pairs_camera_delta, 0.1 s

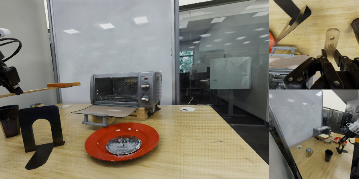R -430 7 482, 22 84 50, -93 3 37, 24. Camera 257, -6 -99 -14

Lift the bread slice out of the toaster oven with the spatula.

position x=-34 y=+26 z=+8 rotation rx=-0.1 ry=+1.3 rz=+1.4 grip=-24
